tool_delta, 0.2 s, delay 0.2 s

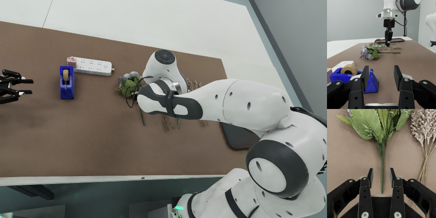R 112 771 511, -5 99 13, 95 1 31, 37. L -337 726 465, 98 0 19, 19 8 -98, 46. Camera 851, 23 82 52, 96 -27 0

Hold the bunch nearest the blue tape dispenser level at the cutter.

R501503505500499500499 L500500500500500500499
